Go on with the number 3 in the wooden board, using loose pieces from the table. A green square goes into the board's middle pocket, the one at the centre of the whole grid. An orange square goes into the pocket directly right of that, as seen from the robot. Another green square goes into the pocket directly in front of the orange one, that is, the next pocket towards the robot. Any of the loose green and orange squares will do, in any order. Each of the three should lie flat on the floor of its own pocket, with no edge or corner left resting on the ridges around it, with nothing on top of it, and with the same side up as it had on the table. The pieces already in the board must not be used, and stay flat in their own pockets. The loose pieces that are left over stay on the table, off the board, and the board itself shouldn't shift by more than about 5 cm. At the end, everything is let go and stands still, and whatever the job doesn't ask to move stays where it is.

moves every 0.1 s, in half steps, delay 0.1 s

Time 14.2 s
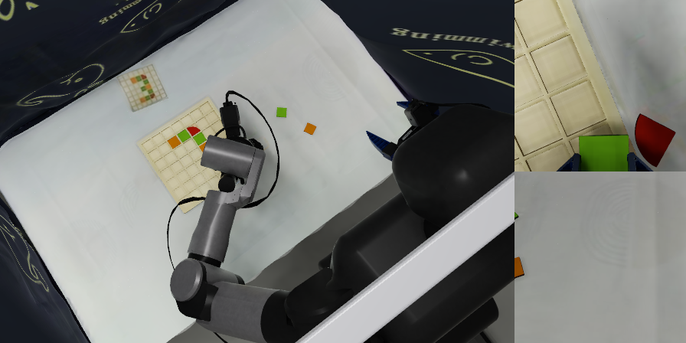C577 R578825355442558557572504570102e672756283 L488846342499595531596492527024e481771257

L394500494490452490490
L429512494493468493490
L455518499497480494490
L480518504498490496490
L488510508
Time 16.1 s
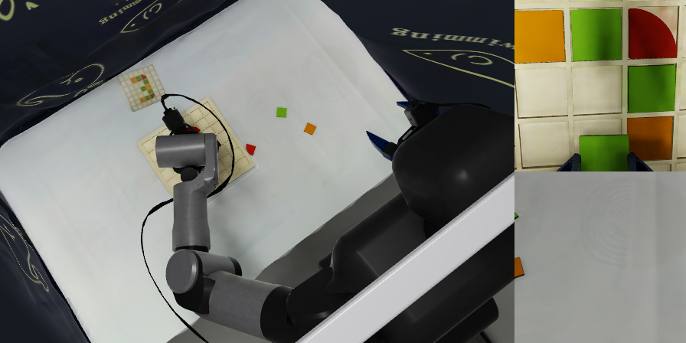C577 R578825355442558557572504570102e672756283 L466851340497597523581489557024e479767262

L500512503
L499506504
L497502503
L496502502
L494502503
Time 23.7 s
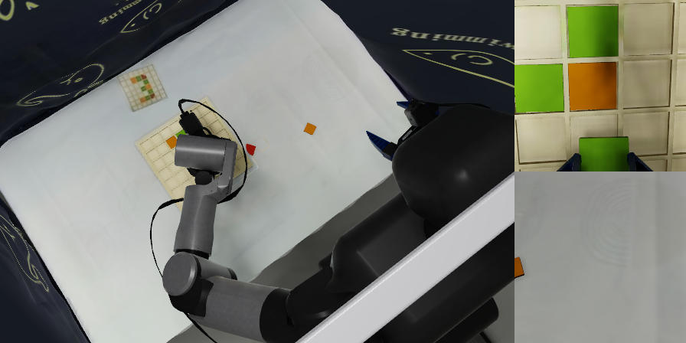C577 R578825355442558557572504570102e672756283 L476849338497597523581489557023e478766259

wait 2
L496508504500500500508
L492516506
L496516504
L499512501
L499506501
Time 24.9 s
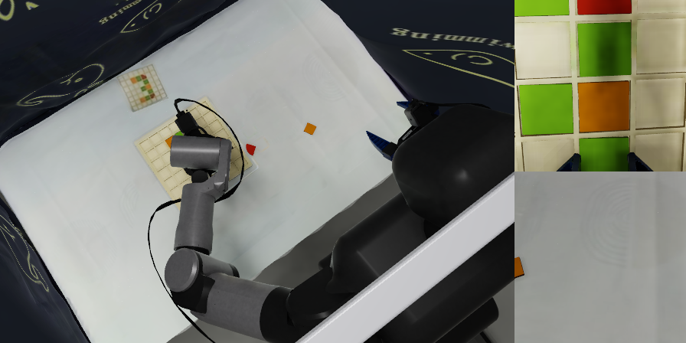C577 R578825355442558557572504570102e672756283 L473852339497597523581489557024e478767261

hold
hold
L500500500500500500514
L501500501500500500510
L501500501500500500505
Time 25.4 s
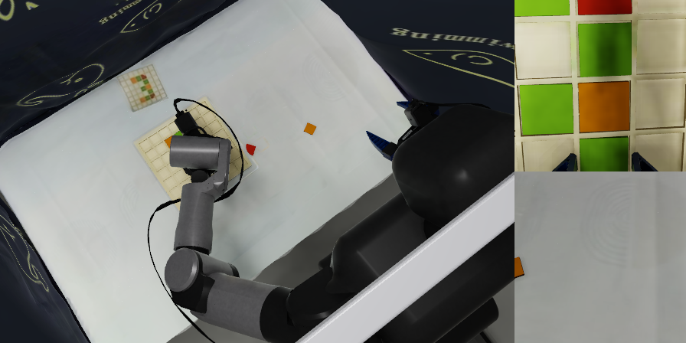C577 R578825355442558557572504570102e672756283 L473852339497597523581489557031e478767261

L500500500
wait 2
L501494499
L501486499
L500478494
L501474493
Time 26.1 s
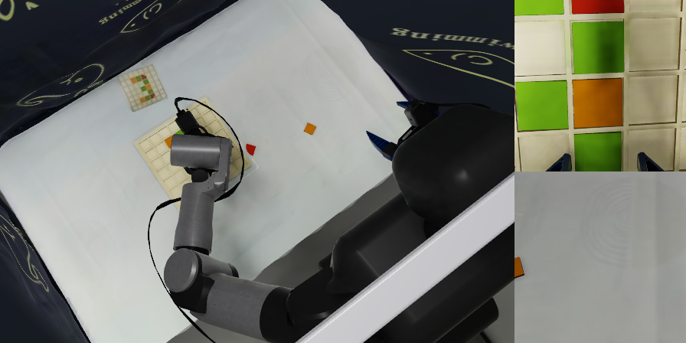C577 R578825355442558557572504570102e672756283 L474850339497597523581489557034e477766260

L508456486
L512440478
L508450483
L505470488
L503488491e487484496
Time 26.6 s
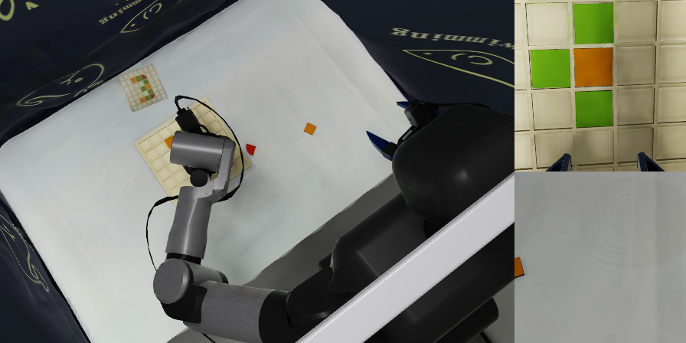C577 R578825355442558557572504570102e672756283 L476839337497597523581489557034e474763257

L500498494e490486499
hold
hold
hold
hold
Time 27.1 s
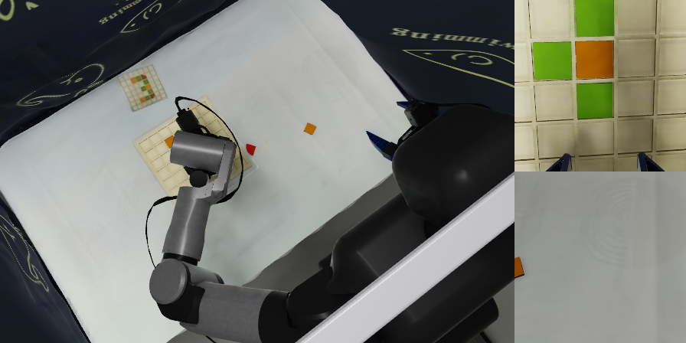C577 R578825355442558557572504570102e672756283 L476839336497597523581489557034e472761256

hold
hold
hold
hold
hold
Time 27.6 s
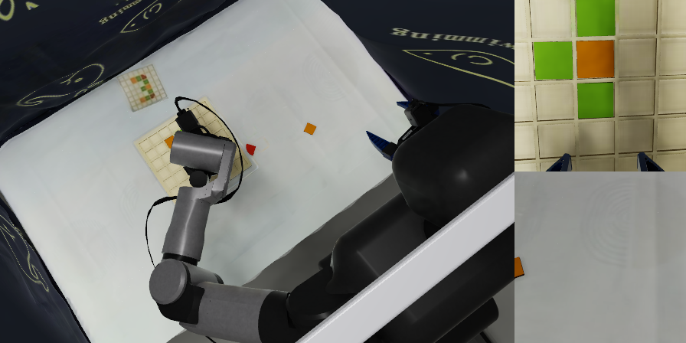C577 R578825355442558557572504570102e672756283 L476839336497597523581489557034e472761256

hold
hold
hold
hold
hold
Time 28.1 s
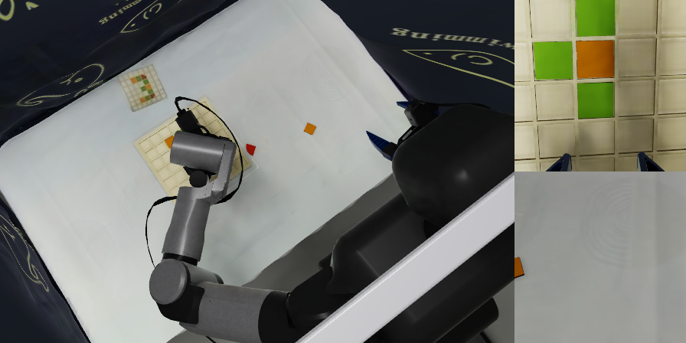C577 R578825355442558557572504570102e672756283 L476838336497597523581489557034e472761256

done
